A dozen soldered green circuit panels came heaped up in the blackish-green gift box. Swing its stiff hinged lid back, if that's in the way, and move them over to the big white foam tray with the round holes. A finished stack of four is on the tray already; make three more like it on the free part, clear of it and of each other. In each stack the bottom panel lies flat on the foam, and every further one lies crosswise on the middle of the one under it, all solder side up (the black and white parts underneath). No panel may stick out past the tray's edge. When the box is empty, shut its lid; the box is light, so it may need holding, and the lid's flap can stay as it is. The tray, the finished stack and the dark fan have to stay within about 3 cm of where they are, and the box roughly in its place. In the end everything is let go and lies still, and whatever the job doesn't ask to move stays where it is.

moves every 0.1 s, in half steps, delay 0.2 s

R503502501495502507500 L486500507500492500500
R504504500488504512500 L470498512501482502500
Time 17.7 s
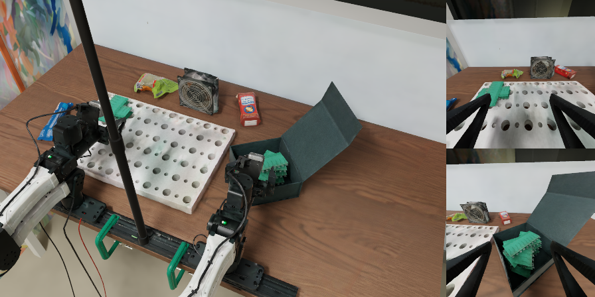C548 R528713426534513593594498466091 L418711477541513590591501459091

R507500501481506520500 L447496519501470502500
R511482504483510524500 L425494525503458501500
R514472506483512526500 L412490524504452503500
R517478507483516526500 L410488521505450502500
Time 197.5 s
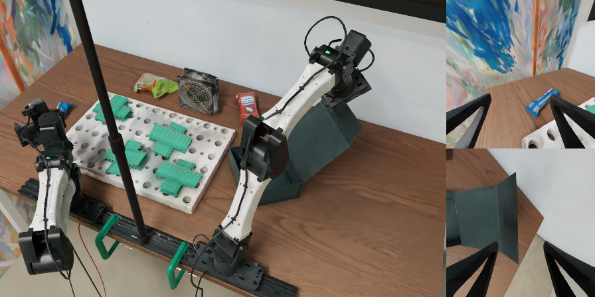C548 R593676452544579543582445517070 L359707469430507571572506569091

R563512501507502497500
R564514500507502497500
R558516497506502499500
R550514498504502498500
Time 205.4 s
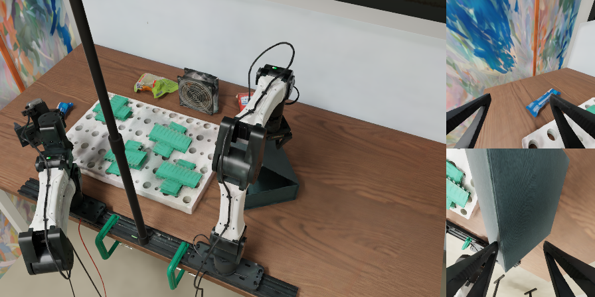C548 R534709434496600500597504525070 L359707469430507571572506569091

R456542477500506496500
R457548474498506496500
R459554475496506497500
R462558476496504497500
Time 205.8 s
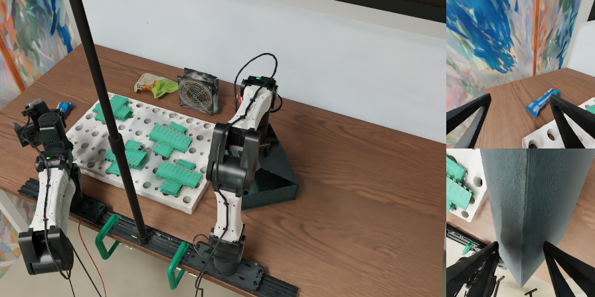C548 R526716433498600500597502526070 L359707469430507571572506569091

R467562478
R469564477
R476560478
R482554480
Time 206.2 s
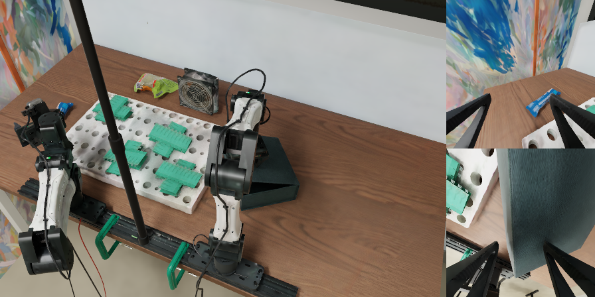C548 R520727432498600500597502525070 L359707469430507571572506569091

R489550481
R490550483
R491536482
R494522483493502499500
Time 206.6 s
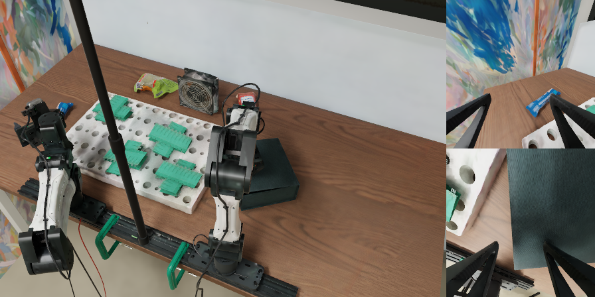C548 R518736431499600501597501524070 L359707469430507571572506569091

R495484485493502499500
R495454485495500498500
R497424495
R500408509506500495500
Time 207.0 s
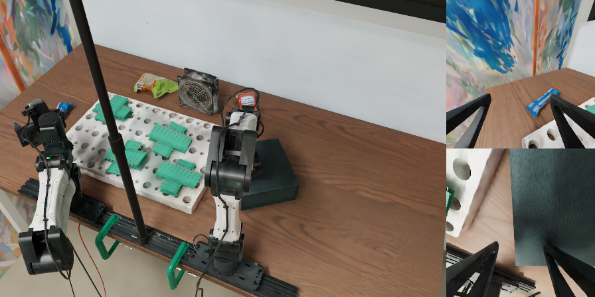C548 R518737429498600498597502524070 L359707469430507571572506569091

R501430511509500496500
R499462507509500496500
R497484499
R498488496
